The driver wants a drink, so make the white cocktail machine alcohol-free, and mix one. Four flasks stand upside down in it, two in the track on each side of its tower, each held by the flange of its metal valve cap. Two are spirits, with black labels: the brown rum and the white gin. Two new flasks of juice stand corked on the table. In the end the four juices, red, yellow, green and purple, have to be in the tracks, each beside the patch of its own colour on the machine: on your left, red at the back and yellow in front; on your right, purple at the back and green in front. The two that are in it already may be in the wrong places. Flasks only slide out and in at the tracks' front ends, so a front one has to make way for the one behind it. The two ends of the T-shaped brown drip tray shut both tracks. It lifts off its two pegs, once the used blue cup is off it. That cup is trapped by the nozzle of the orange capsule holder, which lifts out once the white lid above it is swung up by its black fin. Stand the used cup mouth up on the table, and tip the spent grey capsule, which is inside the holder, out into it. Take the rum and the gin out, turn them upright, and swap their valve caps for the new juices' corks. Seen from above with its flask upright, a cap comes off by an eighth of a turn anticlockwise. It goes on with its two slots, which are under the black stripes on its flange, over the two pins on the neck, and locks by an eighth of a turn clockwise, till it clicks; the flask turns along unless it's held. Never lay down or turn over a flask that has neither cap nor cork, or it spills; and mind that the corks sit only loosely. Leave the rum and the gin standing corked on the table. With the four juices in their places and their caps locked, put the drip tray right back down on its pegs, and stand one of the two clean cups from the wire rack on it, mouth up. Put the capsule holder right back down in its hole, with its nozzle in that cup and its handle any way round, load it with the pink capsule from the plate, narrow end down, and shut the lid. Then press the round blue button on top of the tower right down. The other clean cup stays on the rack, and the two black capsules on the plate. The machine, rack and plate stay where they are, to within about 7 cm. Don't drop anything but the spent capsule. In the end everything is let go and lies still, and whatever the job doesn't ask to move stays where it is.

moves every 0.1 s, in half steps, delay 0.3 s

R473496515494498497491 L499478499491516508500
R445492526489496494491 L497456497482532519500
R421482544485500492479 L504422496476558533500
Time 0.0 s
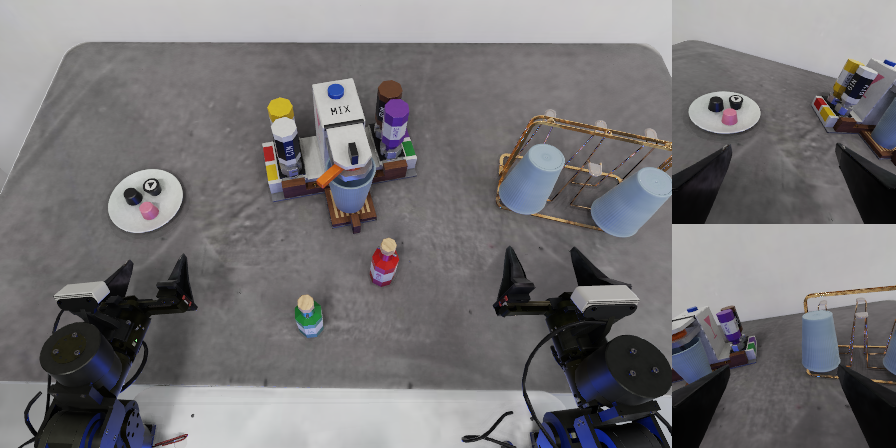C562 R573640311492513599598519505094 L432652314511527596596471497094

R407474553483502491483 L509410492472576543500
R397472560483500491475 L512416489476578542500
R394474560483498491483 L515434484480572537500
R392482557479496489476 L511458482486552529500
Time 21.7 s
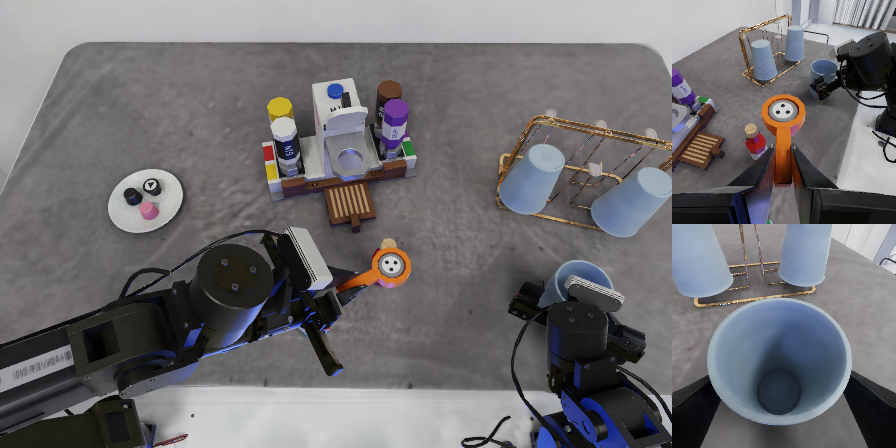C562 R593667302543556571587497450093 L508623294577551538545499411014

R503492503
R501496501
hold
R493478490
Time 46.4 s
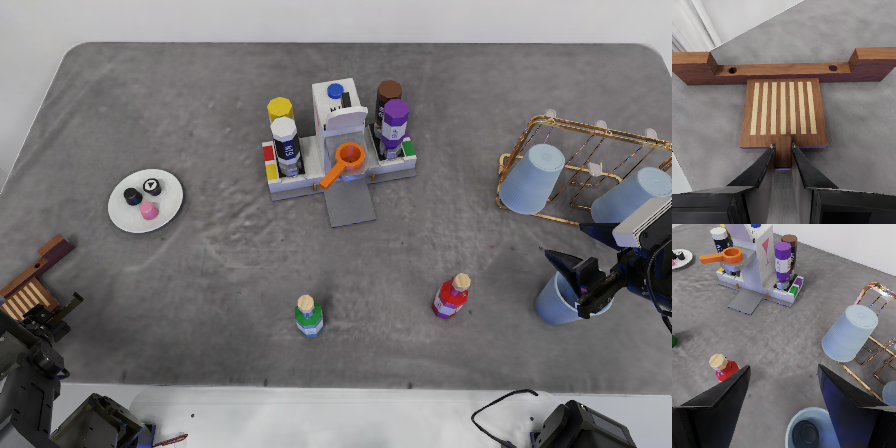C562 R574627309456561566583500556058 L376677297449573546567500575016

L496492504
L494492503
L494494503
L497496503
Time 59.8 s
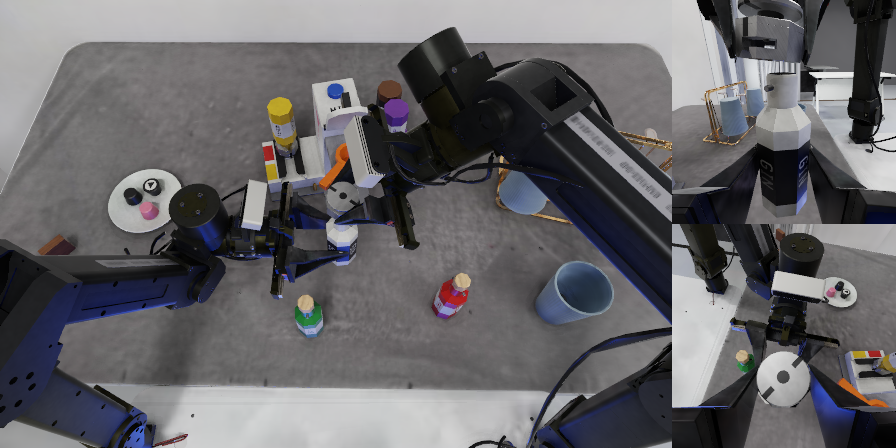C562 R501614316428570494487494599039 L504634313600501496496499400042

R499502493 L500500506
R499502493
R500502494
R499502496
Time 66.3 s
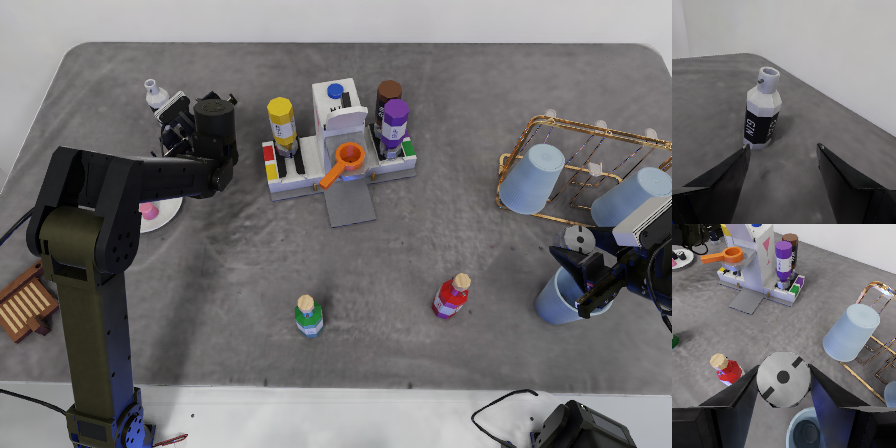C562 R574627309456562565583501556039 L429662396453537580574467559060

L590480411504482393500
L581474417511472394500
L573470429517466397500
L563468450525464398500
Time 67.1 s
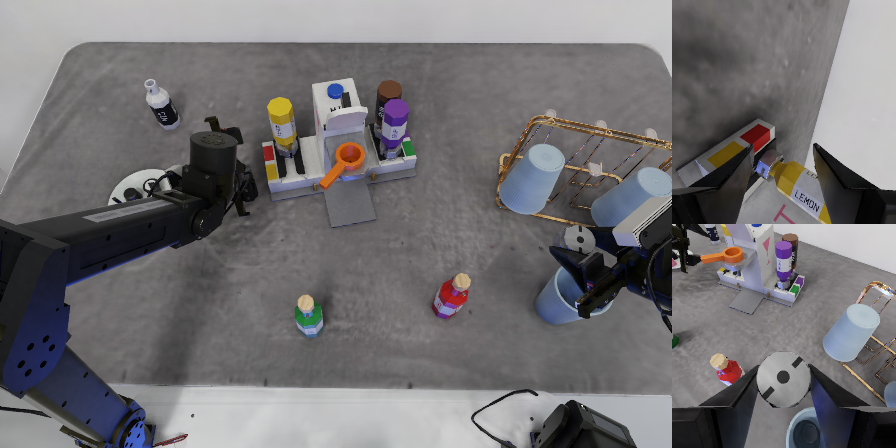C562 R574627309456562565583501556039 L459659369508553584476419554053

L538472506529486394500
L534468510527494396500
L532468511525500400500
L522470509520504421500
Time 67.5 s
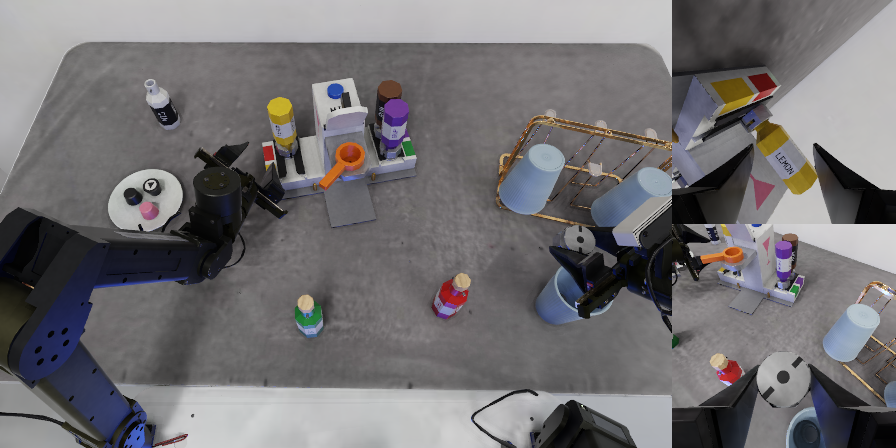C562 R574627309456562565583501556039 L467657367521529594423445534053

L517472506515504440500
L511474503511504465500
L506484500506502483500
L504488499503502494500
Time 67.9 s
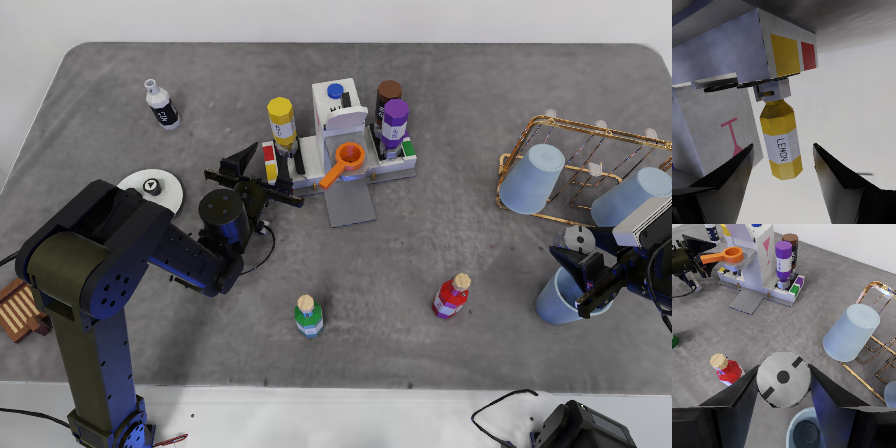C562 R574627309456562565583501556039 L472655369528505596405489528053

L503490500
L503492500
L501492499
L501492499
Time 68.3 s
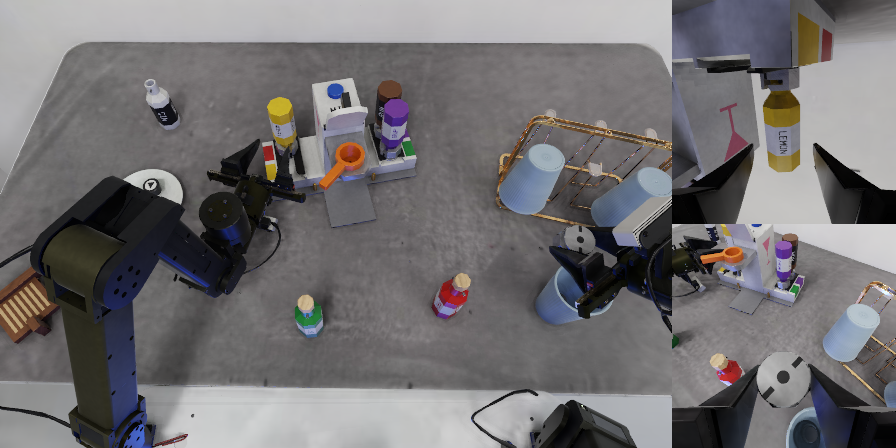C562 R574627309456562565583501556039 L473654369529499596404498529053

L501492499
L501494499
hold
hold
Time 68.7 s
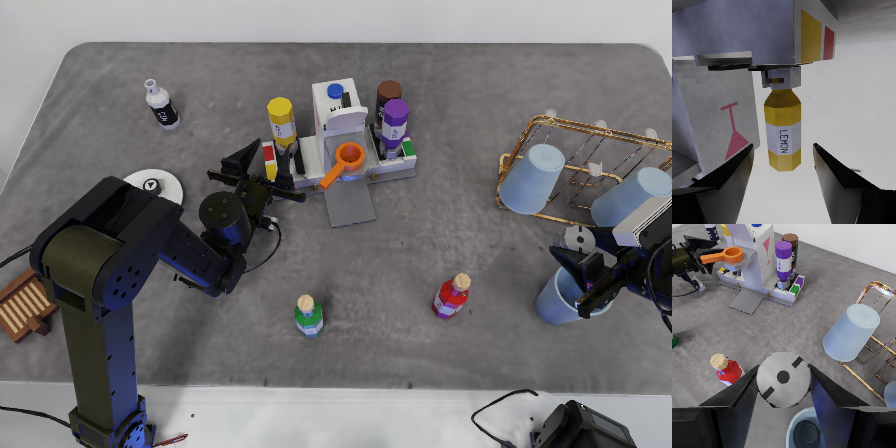C562 R574627309456562565583501556039 L473653369529499596404498529053

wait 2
L505502517
L511504536
L512508546
L511512544
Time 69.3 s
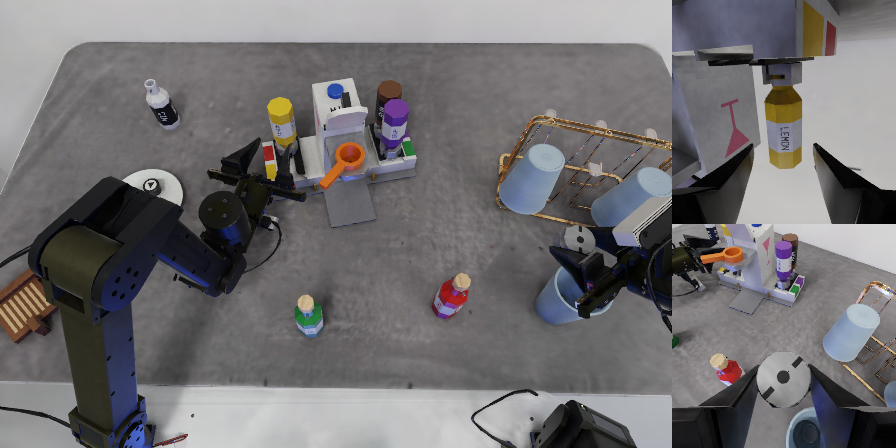C562 R574627309456562565583501556039 L474652370529498596404498529053

L510510540
L509510536
L503512521
L500512508
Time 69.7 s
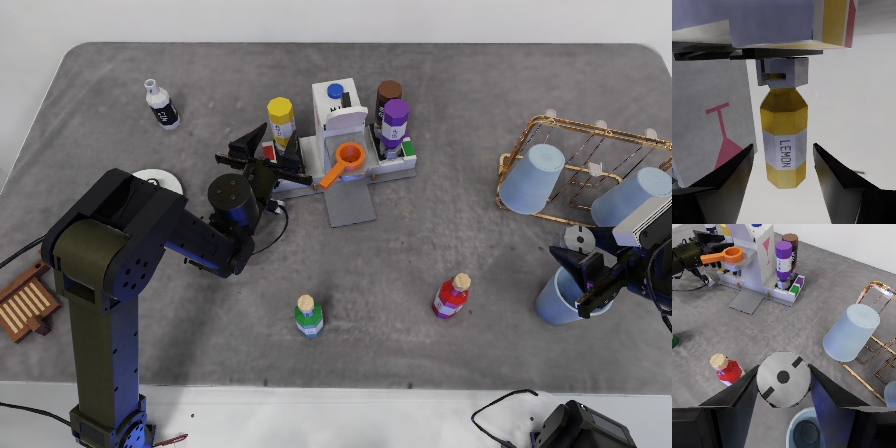C562 R574627309456562565583501556039 L476652377530497595404499530053

L500510503497500500460
L500508503497500500460
L500510503497500500461
L499508501497500500461
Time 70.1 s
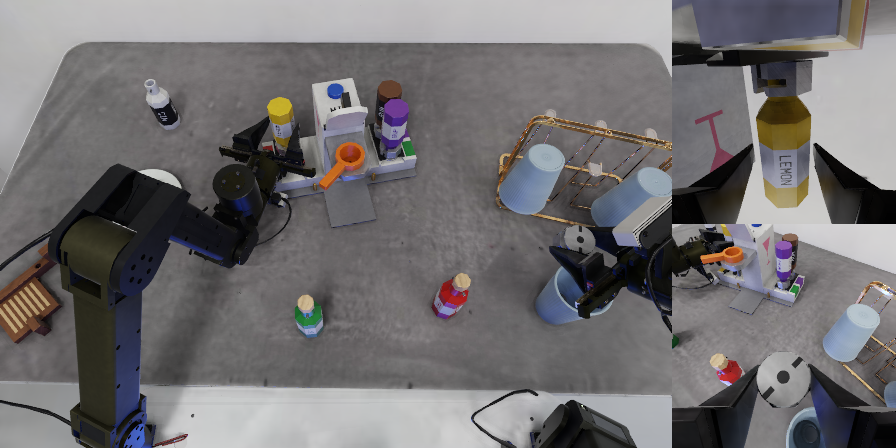C562 R574627309456562565583501556039 L477652381530497595404499530047

L500508500499500501461
L500508500
L500508500
L504508477
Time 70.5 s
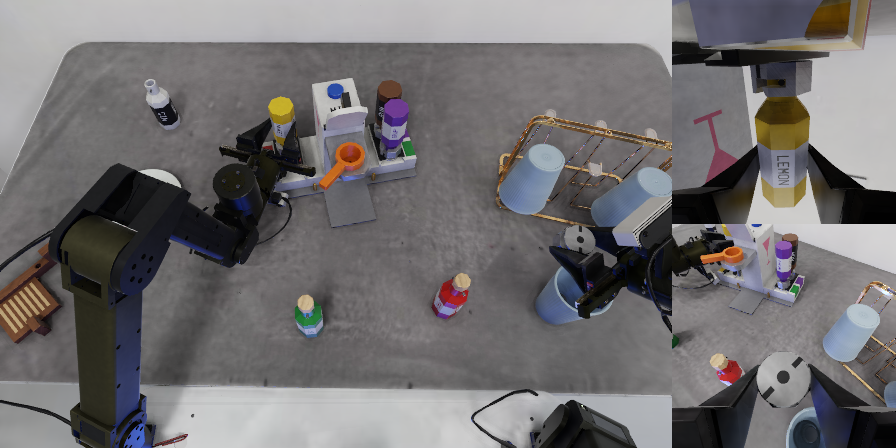C562 R574627309456562565583501556039 L477652381530497595404499530040

L507508455
L514508438
L515508437
L515508437
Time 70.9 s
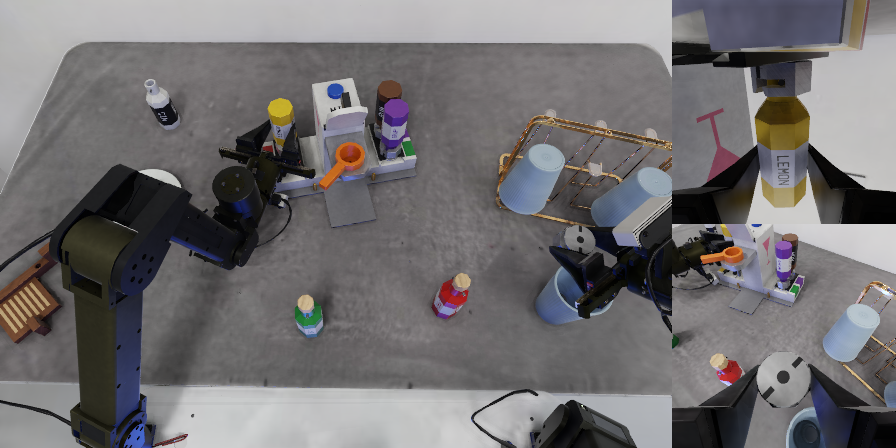C562 R574627309456562565583501556039 L477652379529496596404500529040

L515506437
L514500438
L514492438
L509486456502498520490
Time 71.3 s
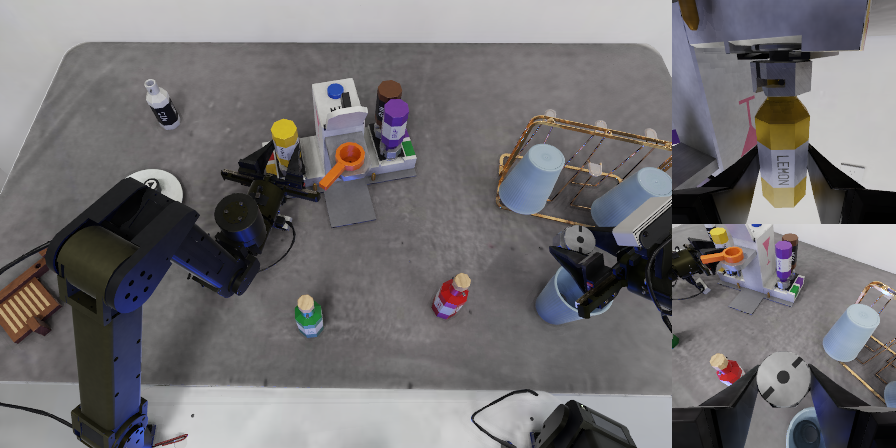C562 R574627309456562565583501556039 L480652367529496596404500529040

L502476476511494539490
L490460498527490565490
L487448509539488584490
L482454519542486595490
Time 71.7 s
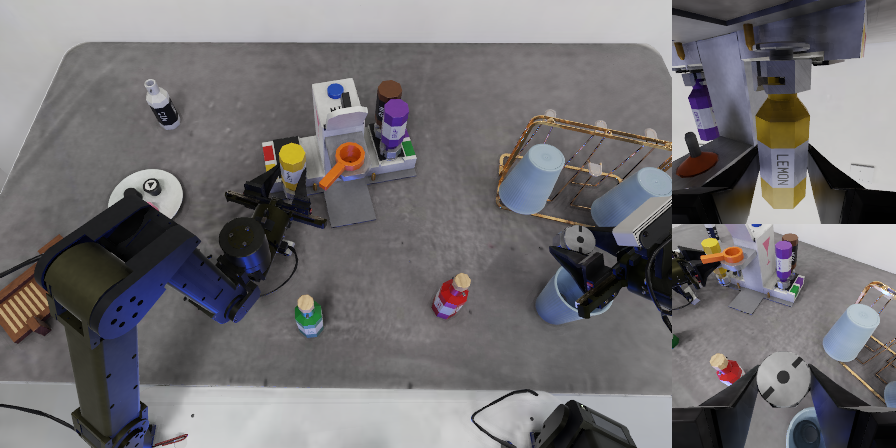C562 R574627309456562565583501556039 L482654357531503595405491531040

L474454527543482599490
L460460540542480601490
L464470541537484602490
L457478551533486603490
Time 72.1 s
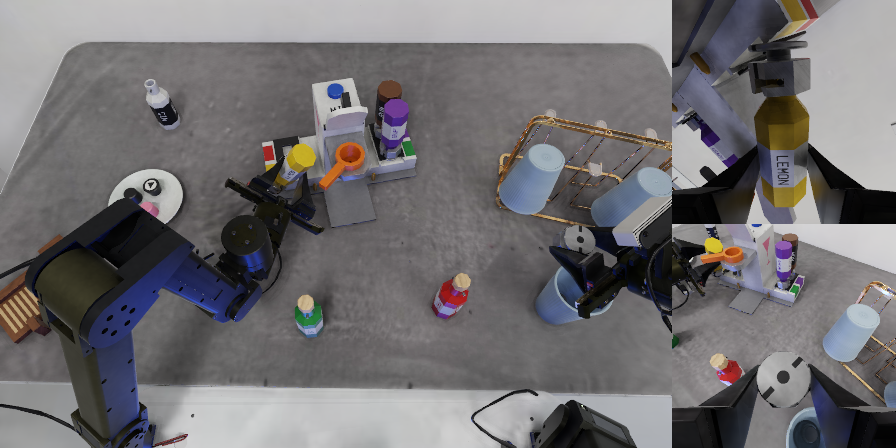C562 R574627309456562565583501556039 L482652357529502596420446525040

L448484559533484603490
L438494568529484604490
L429498577526482604490
L423500582522482603490
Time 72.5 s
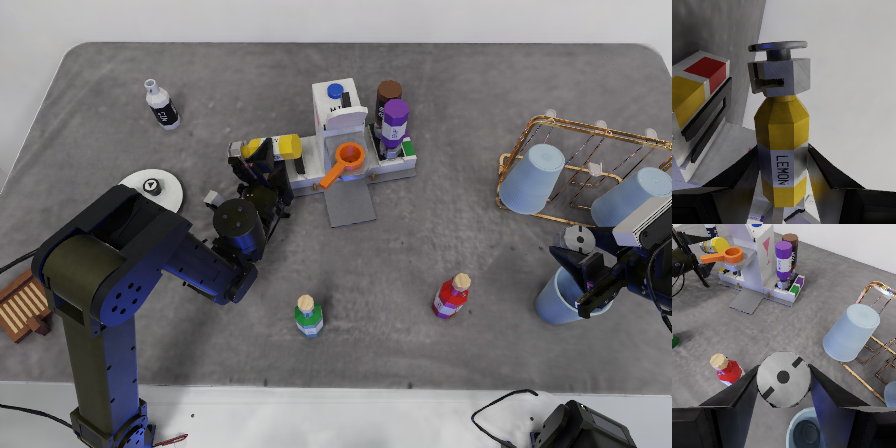C562 R574627309456562565583501556039 L473652368517500598477403504040

L421504582519482603490
L419508580513482602490
L418510579509480604490
L420504569505478605490
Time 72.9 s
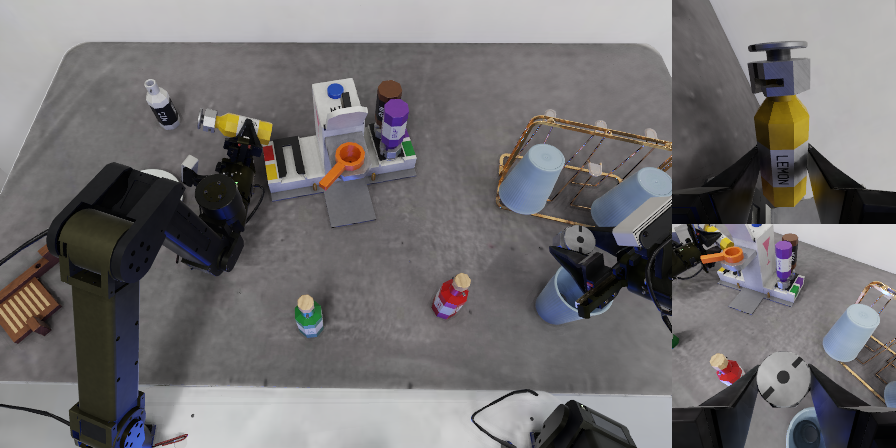C562 R574627309456562565583501556039 L458657383508499600541409496040

L423498558499478605490
L439488540497478593490
L450482525496480581490
L468488513499486555490
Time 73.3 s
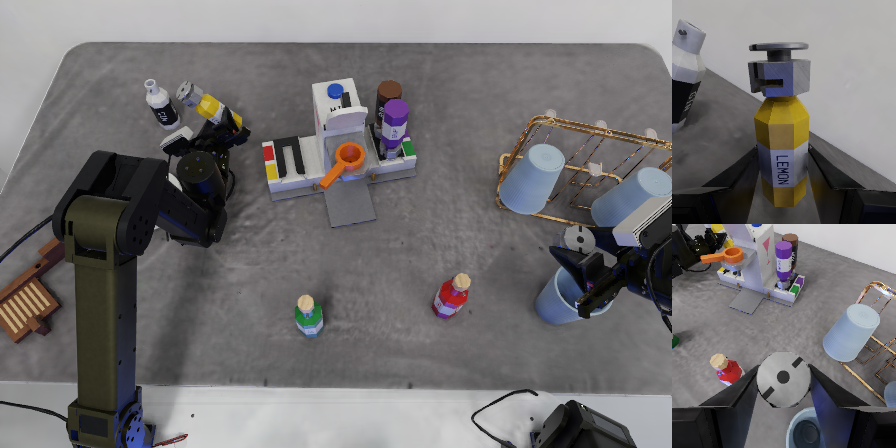C562 R574627309456562565583501556039 L442664398496502600588452504040

L478496509503490533490
L488504505506494516490
L496500504511496506490
L497484503513498502490
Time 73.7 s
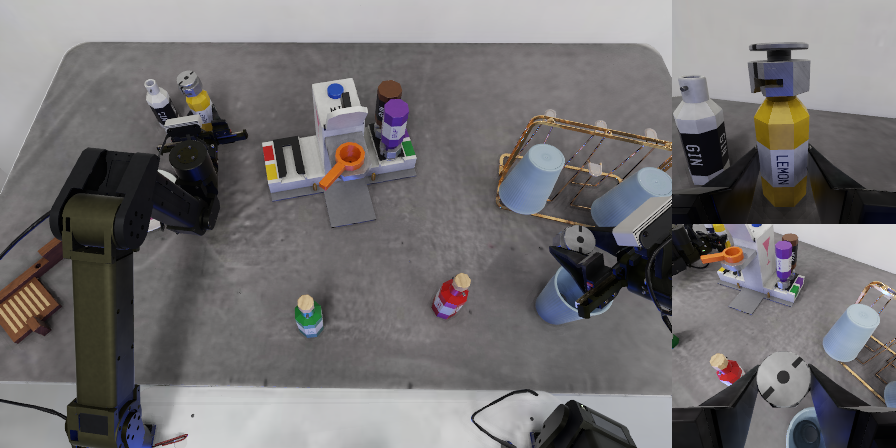C562 R574627309456562565583501556039 L434666402487505599599493513040

L497484500508498500490
L497484500506498500490
L499484501506498500490
L497484500506498500490
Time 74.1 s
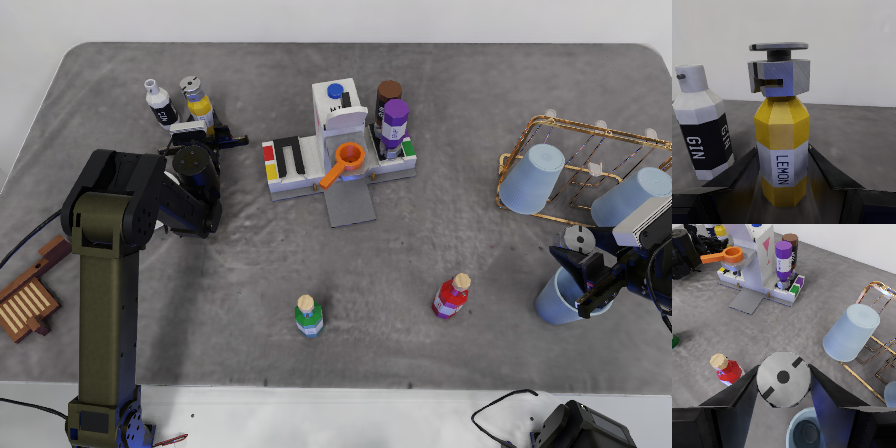C562 R574627309456562565583501556039 L433670403485504599599499515040

L497484500506498500490
L497484500506498500490
L499484501506498500490
L500486500506500500490
L501488501
L501490501
L501494501
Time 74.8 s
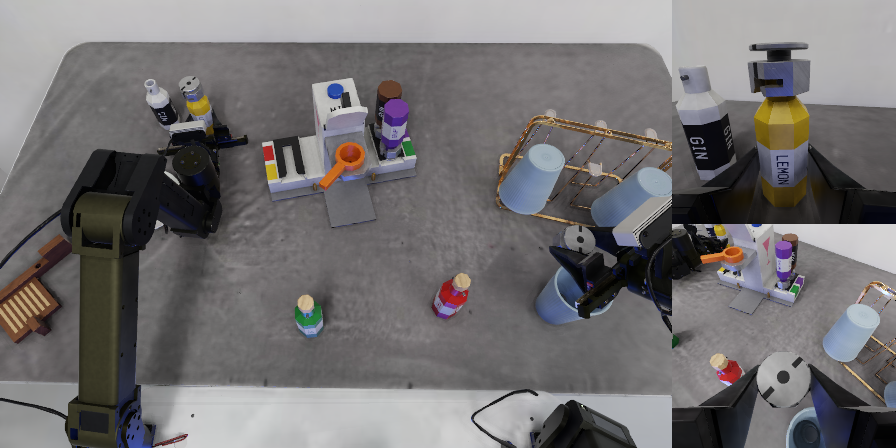C562 R574627309456562565583501556039 L433670403484503599599500516040

L501496501
L501496501
L501496501
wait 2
L501508501496500501490
L500516503491500503490
L500516503493500501490
L500510500
L500504500497500500521
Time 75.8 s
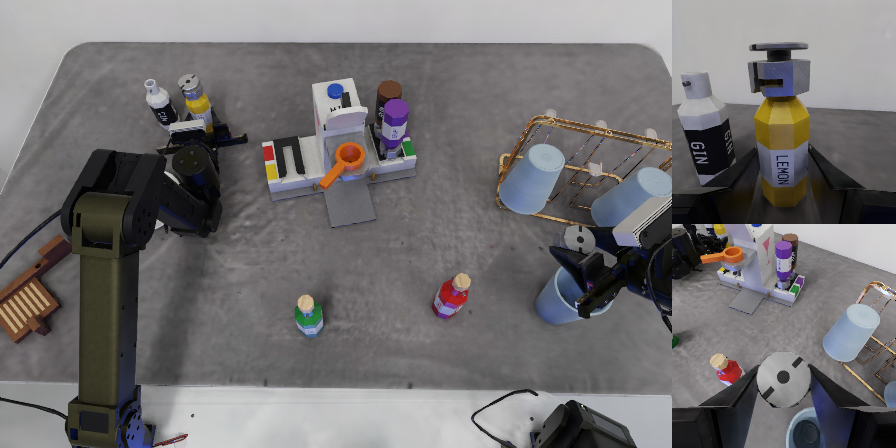C562 R574627309456562565583501556039 L433669403484502599599500516040

L500506500497500500521
L500506500497500500518
L500516497
L500516497494500500500
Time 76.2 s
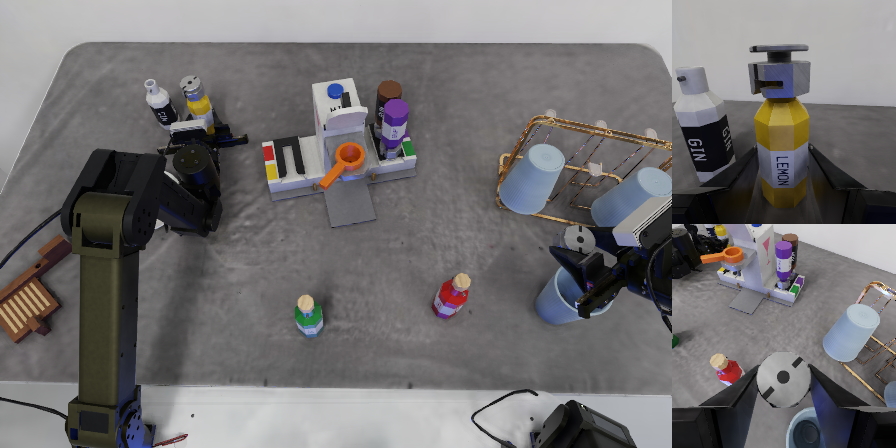C562 R574627309456562565583501556039 L433670403484503599599500516050

L500514497
L499512499
L499508499
L499506499
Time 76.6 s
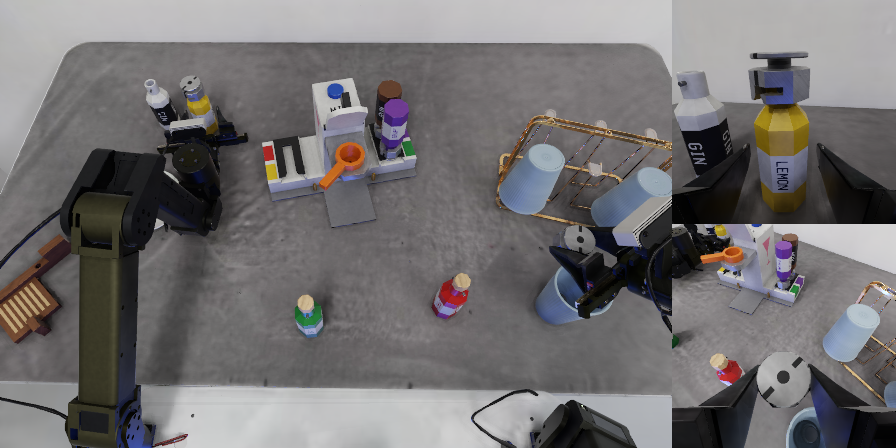C562 R574627309456562565583501556039 L433669403484503599599500516060

L502496476492500500500
L507484455487500498500
L515468443486500497500
L518464440487500495500
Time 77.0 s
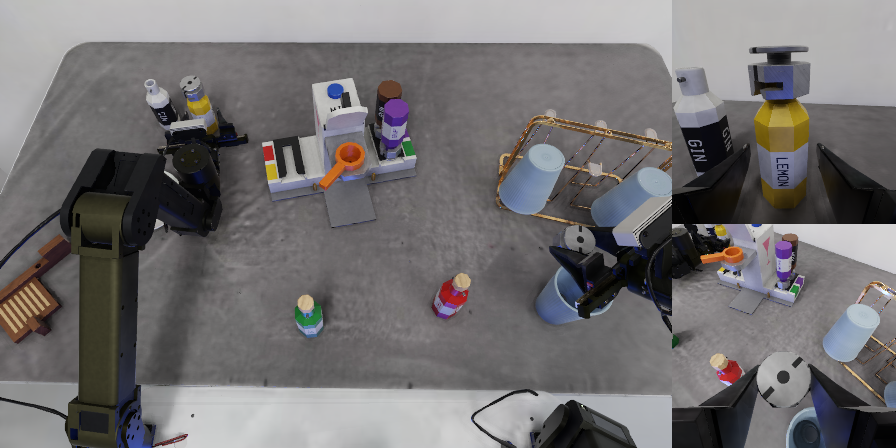C562 R574627309456562565583501556039 L433671402484506599599501516060

L542476434482510495500
L566482430477518496500
L591482424475526496494
L599484419473530498494
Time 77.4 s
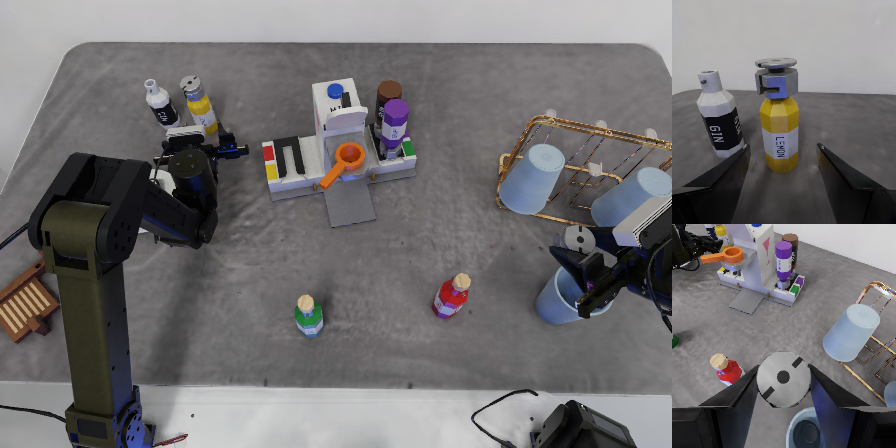C562 R574627309456562565583501556039 L436666391486516598599501514060

L598484415475530499494
L597486413473530500500
L595484412474530502500
L595482412476532503500
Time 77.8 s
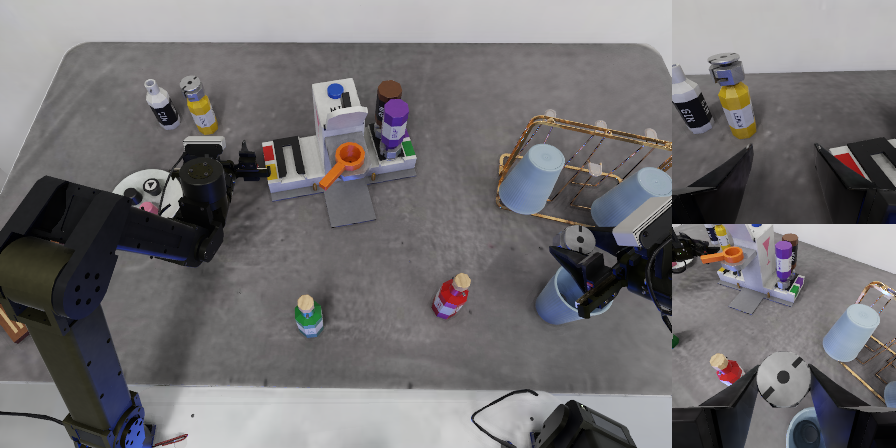C562 R574627309456562565583501556039 L451663378500530595600501500055

L594482410477532505494
L594482410477532505494
L594478410479534506495
L594474413481534506500
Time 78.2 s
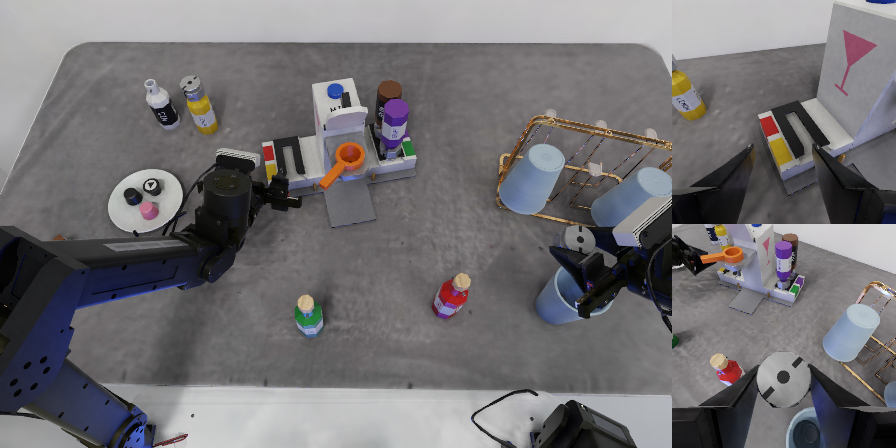C562 R574627309456562565583501556039 L472659358521546586597501476051

L595470414484536506500
L595470414483536508500
L597468416484538509500
L597468416484538509500
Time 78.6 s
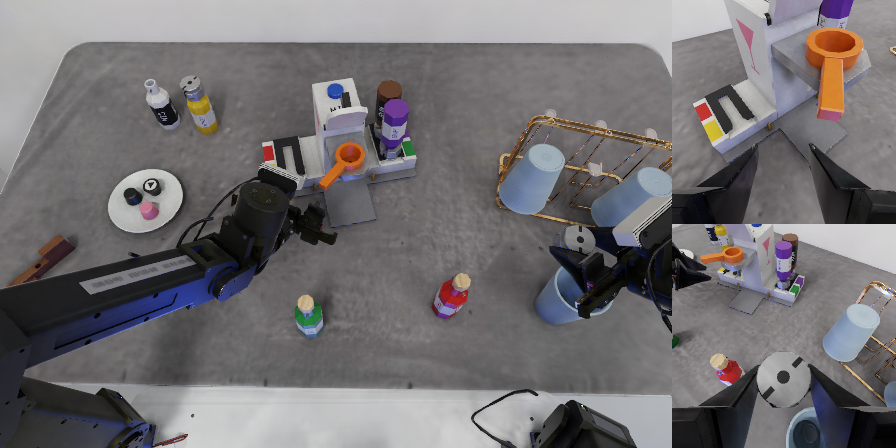C562 R574627309456562565583501556039 L491655341537559572589501454045

L598468417487540509500
L598472417487540512500
L599470419490542515500
L598468420491542514500
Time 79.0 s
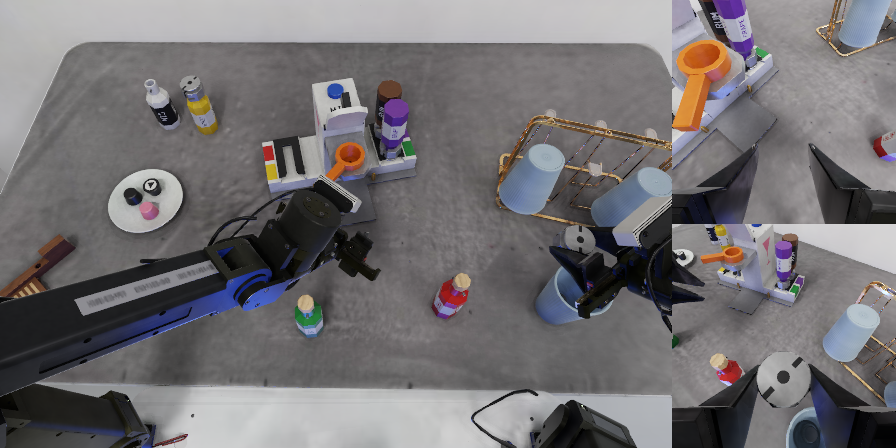C562 R574627309456562565583501556039 L510649324550568554574500433045

L585472430492538512500
L573476438494534511500
L553482457495524510500
L538486467498518507500
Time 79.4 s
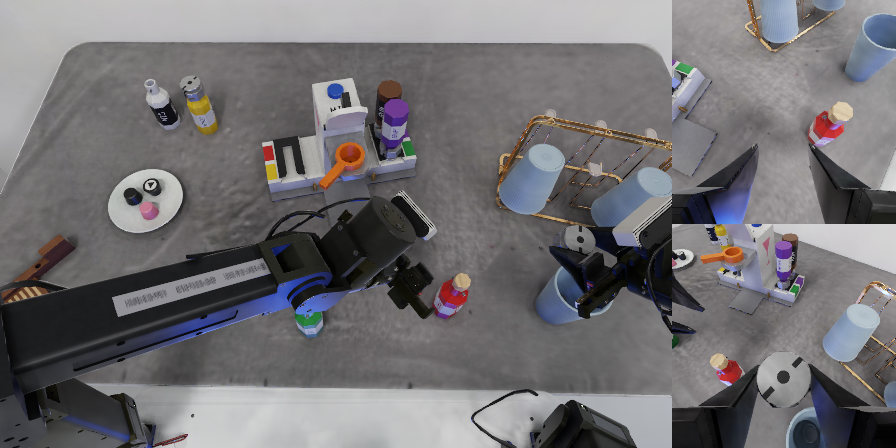C562 R574627309456562565583501556039 L530644309556575535554499416045

L519490485500510503500
L507494493
L503494500
L504492502
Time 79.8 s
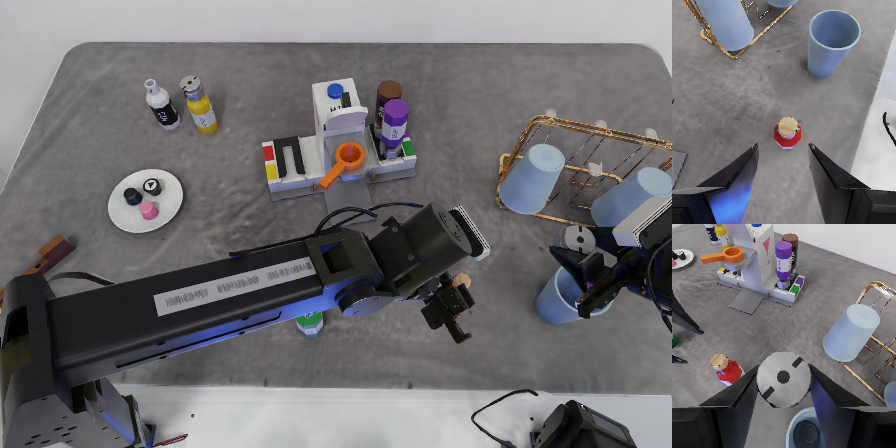C562 R574627309456562565583501556039 L540641301556579524541500409045

L504492502
L504492502
L501494501
hold
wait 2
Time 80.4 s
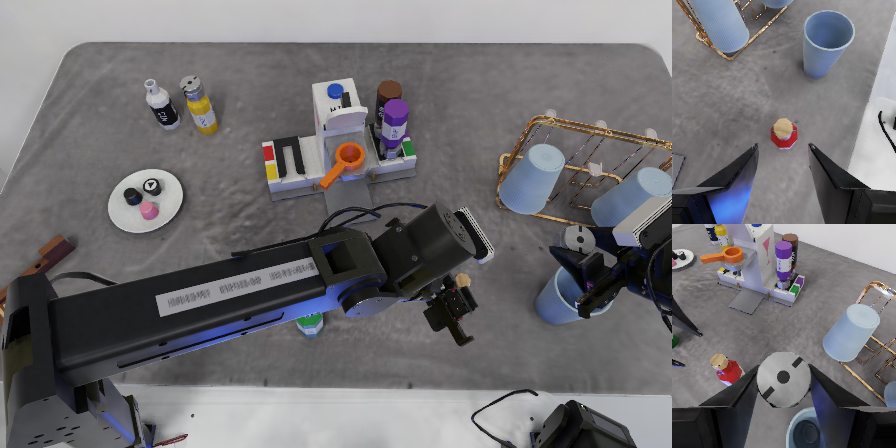C562 R574627309456562565583501556039 L540641300556580524539500408045

hold
L513512505
L524528511
L529538514
L528536512
L526528511
L524526511
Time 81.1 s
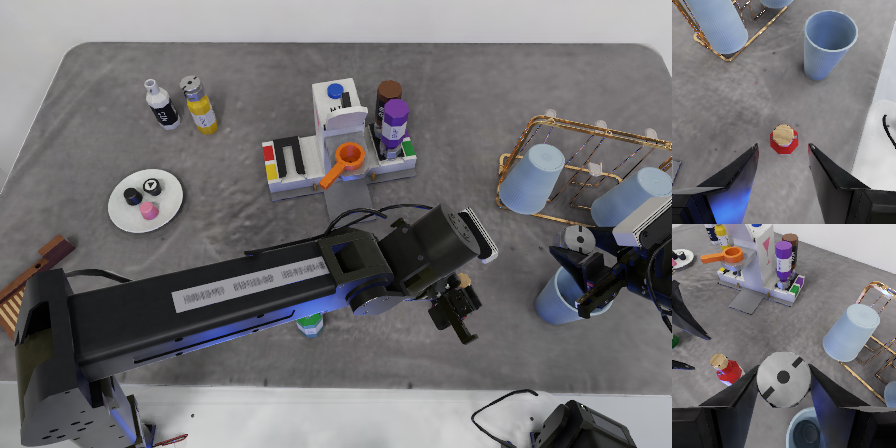C562 R574627309456562565583501556039 L543644301556579523539500408045

L514516506
L506506503
L503500500500500500460
L503502500500500500460
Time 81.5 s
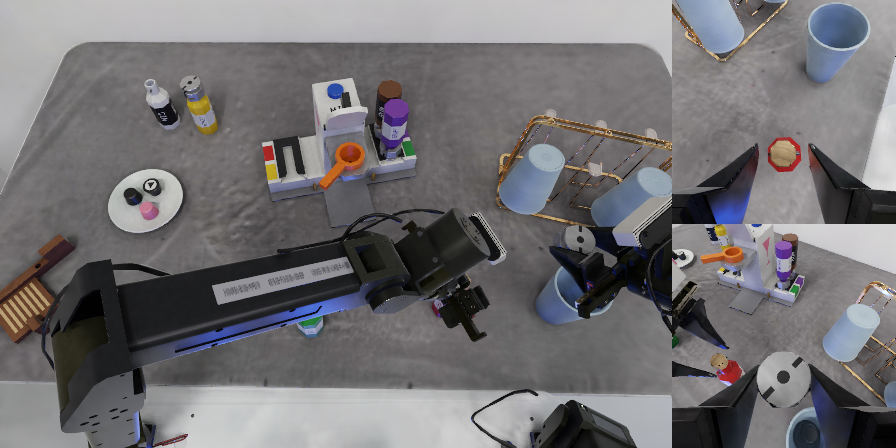C562 R574627309456562565583501556039 L547650303556579523539500408045

L500504500499500501470
L500504500500500503480
L499504499500500503480
L499504499500500503480
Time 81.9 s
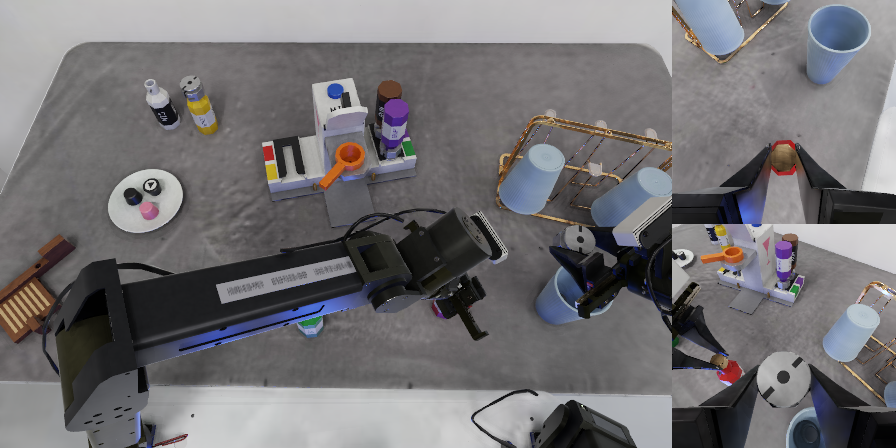C562 R574627309456562565583501556039 L548650304556579524539500408021

L499504499
L499504499
L499490499
L499476499
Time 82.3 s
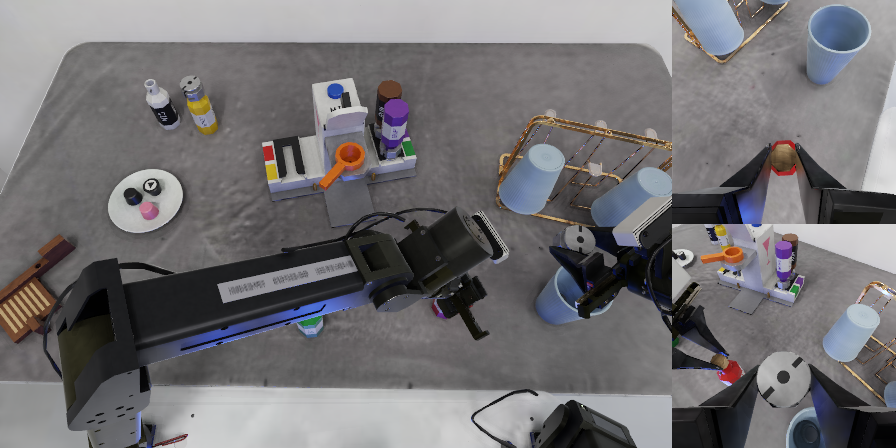C562 R574627309456562565583501556039 L548650304556579524539500408021

R482520492497484497490 L493464504500498500490
R467538485493468495490 L487460507500496497490
R444566472488446492490 L452458528500486500490
R429580468486432491490 L423454549499476501490
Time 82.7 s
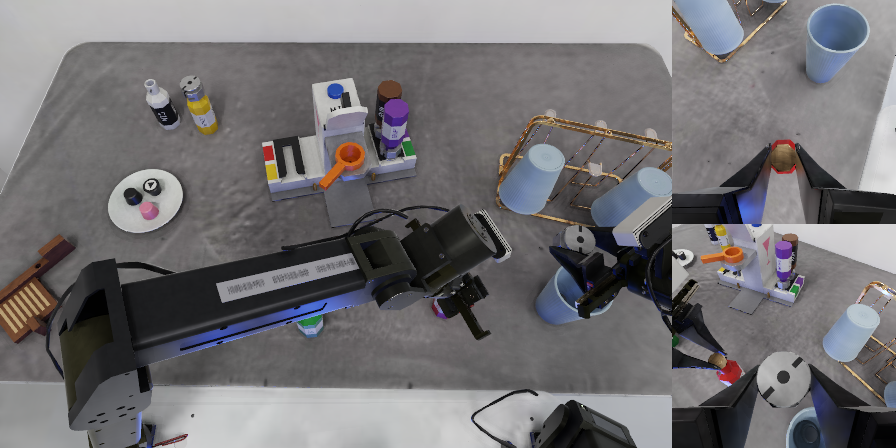C562 R574628309455562564582500557039 L547648303555580523539500408021

R433574466489436491490 L396458567498466504490
R446564471492444491490 L384464572497462506490
R461548479495458491490 L380466573496462504490
R471536483496470493490 L380468573496462504490
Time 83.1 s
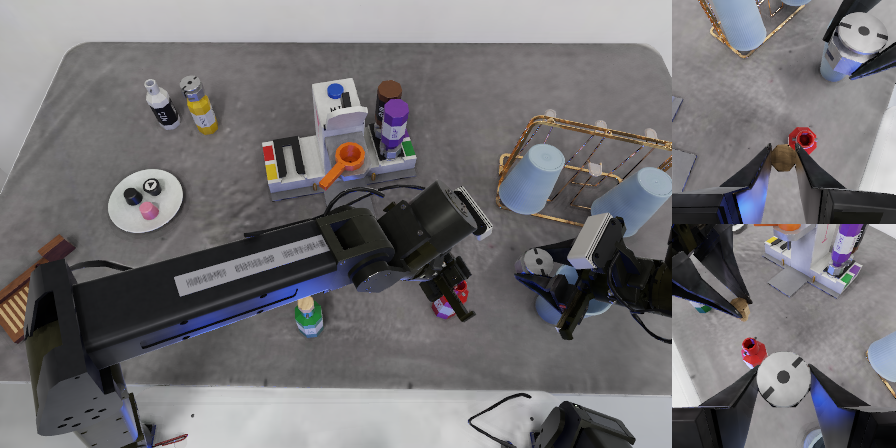C562 R563640304440568541558502581039 L537641309551581527547500412021

R486518491499484496490 L380474573496462504490
R496508496499494499490 L380478573496462504490
R499504496 L380486576497464503490
R500504497 L382488579499464501490
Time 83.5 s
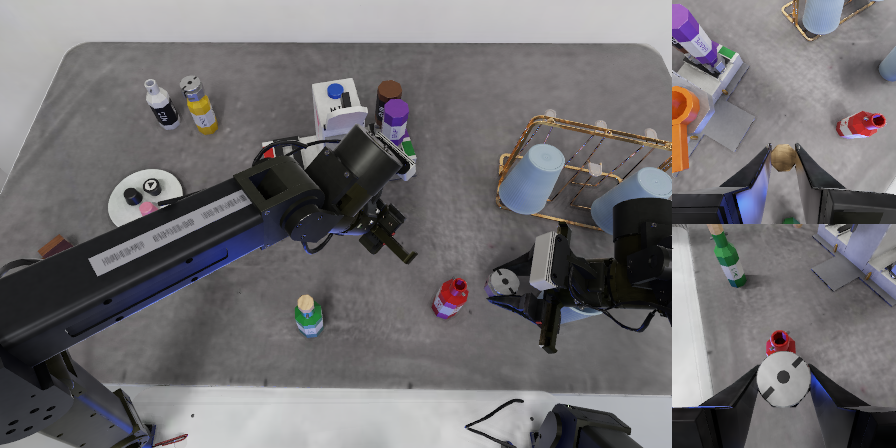C562 R556648301435572523536503593039 L515636324540584536567500426021

R500504497 L387494581500464500490
R499504496 L388498579499466499490
R499502496 L391502582501468499490
L392506584503470497490
